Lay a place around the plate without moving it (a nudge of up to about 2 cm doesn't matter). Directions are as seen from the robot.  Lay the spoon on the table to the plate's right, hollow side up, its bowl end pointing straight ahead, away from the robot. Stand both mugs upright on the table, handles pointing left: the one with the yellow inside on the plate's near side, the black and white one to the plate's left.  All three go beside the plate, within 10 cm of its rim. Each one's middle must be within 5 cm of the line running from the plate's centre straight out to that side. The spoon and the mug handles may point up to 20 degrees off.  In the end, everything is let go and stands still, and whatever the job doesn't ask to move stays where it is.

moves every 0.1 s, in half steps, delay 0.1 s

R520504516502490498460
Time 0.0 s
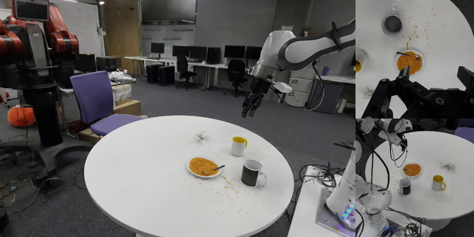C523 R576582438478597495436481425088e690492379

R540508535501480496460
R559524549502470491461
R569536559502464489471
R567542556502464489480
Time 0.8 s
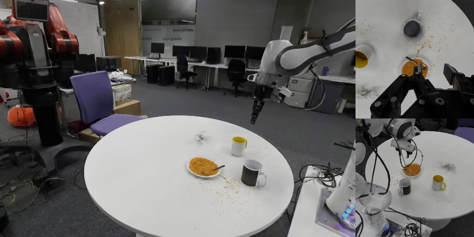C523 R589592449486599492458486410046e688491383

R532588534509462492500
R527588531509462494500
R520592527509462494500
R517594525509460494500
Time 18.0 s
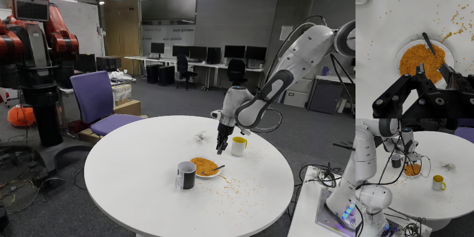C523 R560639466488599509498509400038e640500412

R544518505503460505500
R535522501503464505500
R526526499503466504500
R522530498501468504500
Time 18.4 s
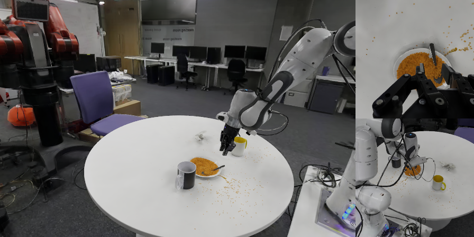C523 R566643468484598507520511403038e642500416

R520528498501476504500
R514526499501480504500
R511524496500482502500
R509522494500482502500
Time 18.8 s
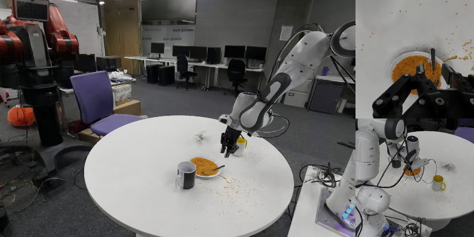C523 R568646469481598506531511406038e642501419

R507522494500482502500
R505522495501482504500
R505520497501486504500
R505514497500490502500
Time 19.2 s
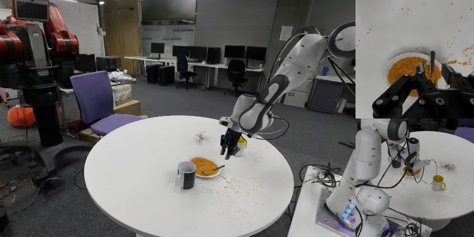C523 R568649469480598504539512409038e642502421

R505508495
R503504493
R501500494
R501500496
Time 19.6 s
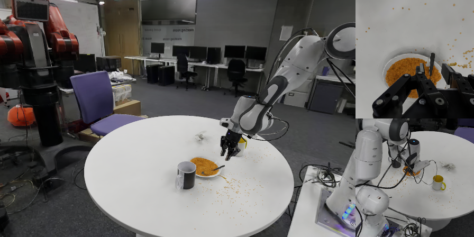C523 R569651469480598504542512410038e641503423

R504502497
R505502497
R505502497
R504502497
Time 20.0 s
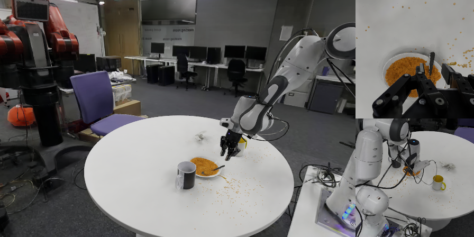C523 R569651469479598504542512410038e642503423

hold
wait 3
R500518500
R498536500
R498542500
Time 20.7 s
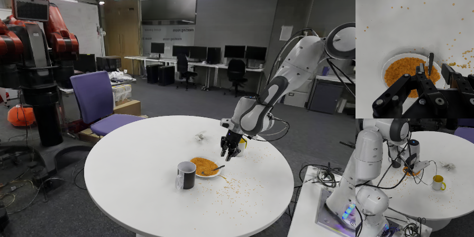C523 R569651468479598504542512410038e641503423

R498546500
R496542503
R495536505
R493530507
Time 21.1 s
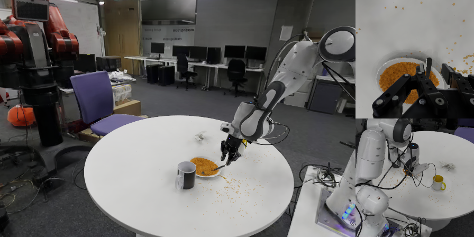C523 R570657467479598504542512410038e639506427

R492526510
R492524512
R492524512
R492524512
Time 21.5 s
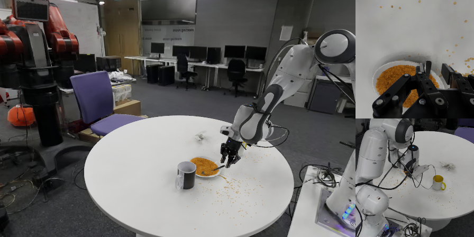C523 R570661467479598503542512410038e637508429

R492520512
R494514511
R495510513
R495506513
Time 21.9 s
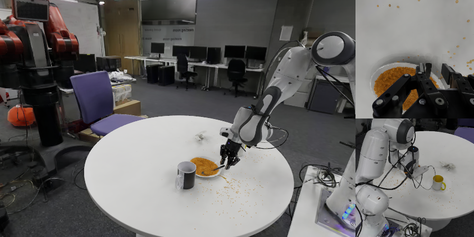C523 R569663467479598503542512410038e636510430

R495504513
R496504511
R496504509
R497504505
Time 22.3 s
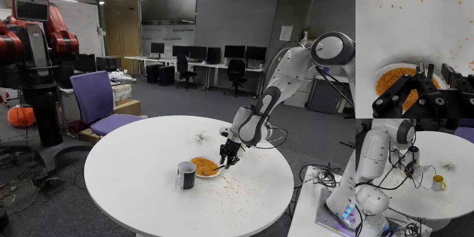C523 R569663468479598504542513410038e636510430

R498502500
hold
hold
hold
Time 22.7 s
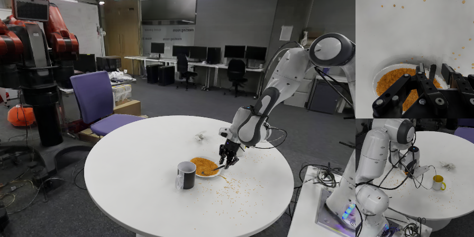C523 R569664468479598504543513410038e635511431

hold
hold
R502498498498502500462
R502498498498502500462
R502498498498502500464
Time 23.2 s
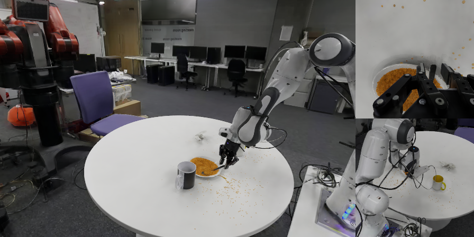C523 R569664468479598504543513410031e635511430

R502498498498502500474
R502498498498502500483
R502498498498502500488
R500498498498502500488
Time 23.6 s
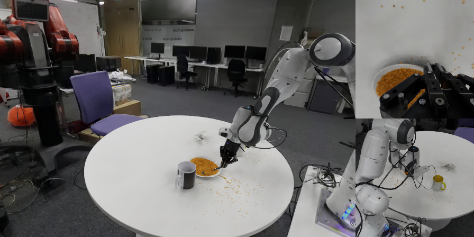C523 R569664468479598504542513410012e635511431

R500498498498500500488
hold
hold
hold
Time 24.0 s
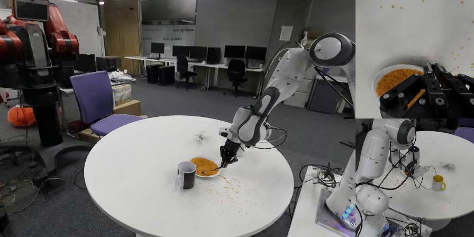C523 R569664468479598503542512410012e636511431

hold
R500486500
R500474500
R500446502
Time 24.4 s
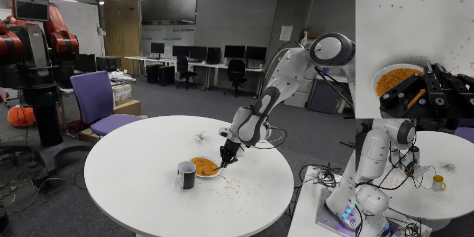C523 R569663468479598503542512410012e636510431

R502420502
R504430499
R507450496
R513476493
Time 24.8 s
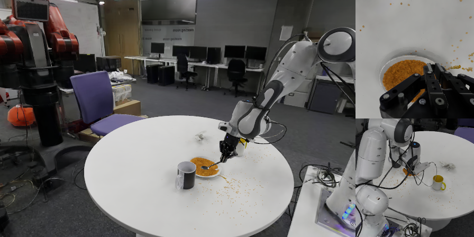C523 R567655469479598503543512410012e639506427

R513494491
R513500491
R507500494
R502496500
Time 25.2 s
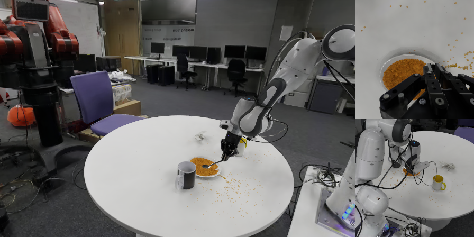C523 R569654468480598502543511410012e641505425

R498494502
R498496502
hold
hold
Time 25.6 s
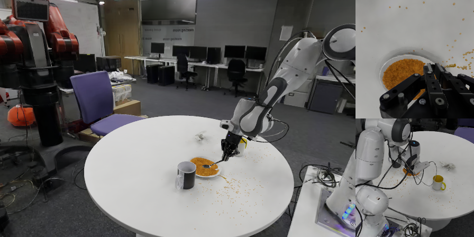C523 R569653468480598503542511410012e641504425

hold
hold
hold
R498490502500510500490
R498478502500520500490
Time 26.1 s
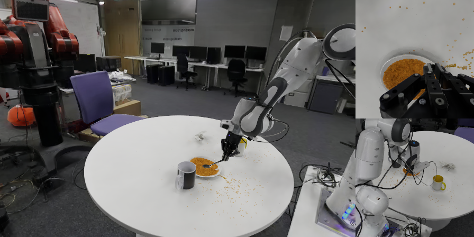C523 R569653468479598503542512410012e641504424

R502460508498532498490
R506448511498542498490
R514444520495548497490
R522446526495550495490
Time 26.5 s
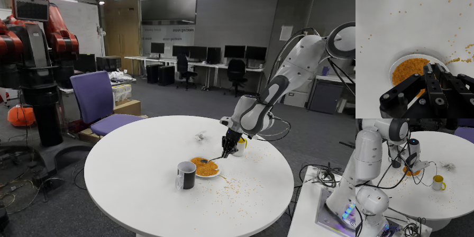C523 R568648470479598506526512404012e642502422

R528458537493552495490
R534472544493552495490
R534492548493552495490
R531508551493552495490
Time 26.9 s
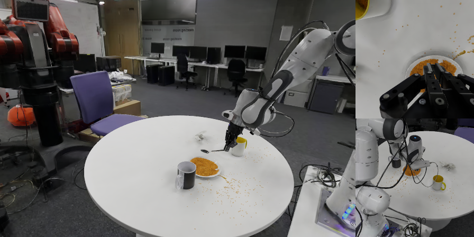C523 R572642476480598510499510400012e645500418

R524526546493550495490
R517542543493550495490
R508558537493550495490
R501570533493552497490
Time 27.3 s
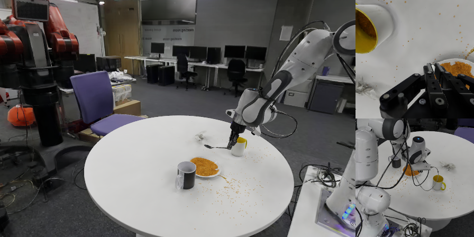C523 R577644482483598511473506404012e644500419

R494578530496552499490
R491578526496550499490
R490562522498536498490
R488554521500530498490
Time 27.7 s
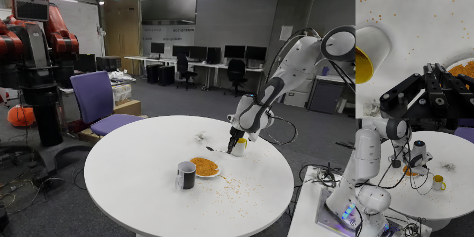C523 R579653484486598511449503414012e638504422

R488546521500528500490
R490542518500526500490
R491534518502518498490
R491530516502510498490
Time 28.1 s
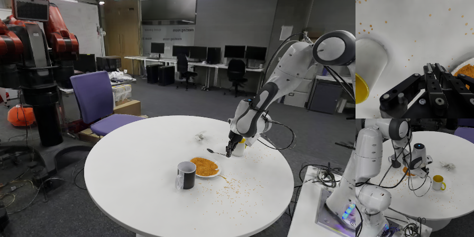C523 R579658484487598512437501422012e634508424

R491528516
R491530516
R491532514
R491534514
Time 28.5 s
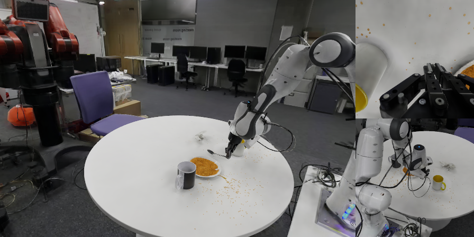C523 R579660484488598512434501425012e632509425

R488530513
R488524513
R488518511
R488514511
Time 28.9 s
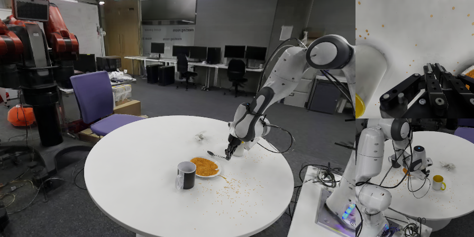C523 R579663485488599513434502425012e631511426

R488512511
R488512511
R489512508
R493510506
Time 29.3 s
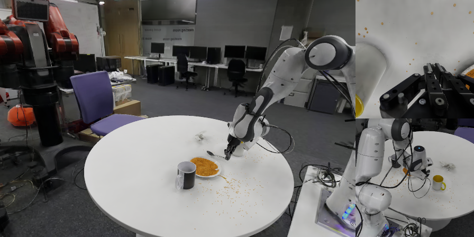C523 R578663486488598513434502425012e630512426

R496508503
hold
hold
R502498500
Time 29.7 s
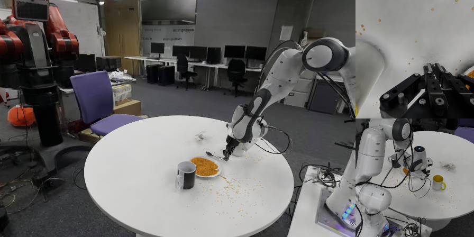C523 R577665486488598513434502425012e629513427

R504496499
R504496499
R504496501
R504498499
R504498499
R504498497
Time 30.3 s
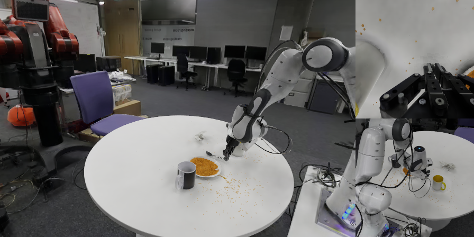C523 R577665486489598513434502425012e629513427

R504498497
R502496498500500500526
R502496498500500500526
R502482498500500500526
R502468498500500500518
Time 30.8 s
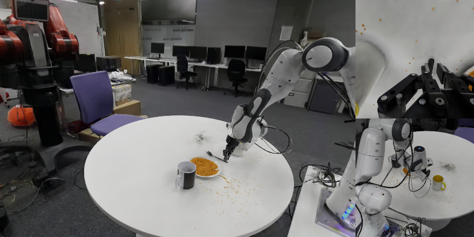C523 R577665486489598513434503425025e629513427

R504442497498490498509
R507422493495480495500
R513400495493466493500
R522386498492456489500
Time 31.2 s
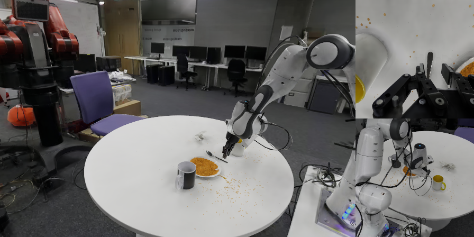C523 R576659487488599512438503422038e632510424

R538382506492450489500
R550384514491446487500
R569406529491446487500
R579428539493448487500
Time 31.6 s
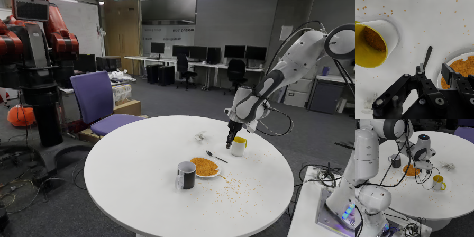C523 R579643488491599506458502409038e641502420

R566456535496460491500
R565478536496464491508
R558494535498466490508
R556500535498466488506
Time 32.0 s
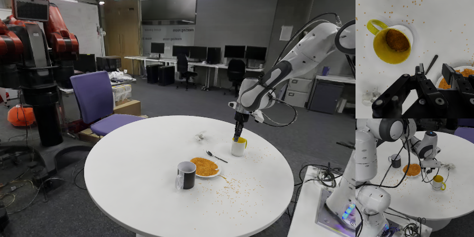C523 R589636493493600502477501403043e649498418

R548500533498472490500
R539502531498476492500
R532506528498478492500
R528508525498482492500
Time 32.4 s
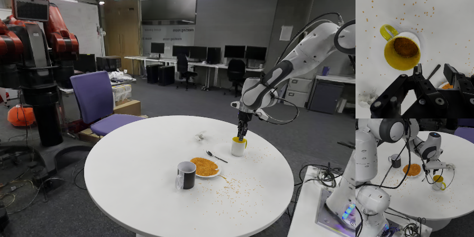C523 R596636496496600501489501401046e650498419

R526510525498484492500
R523512524498486492500
R522512526499486494500
R522512526499486494500
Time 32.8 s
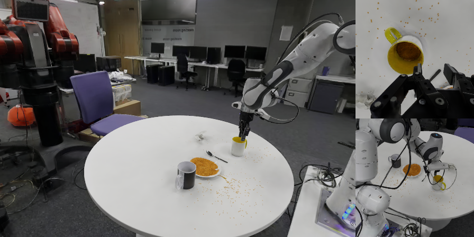C523 R599637498497600500495500400046e650499420

R519512525499488494500
R515508521499490494500
R510506518499492494500
R508504517499494494500
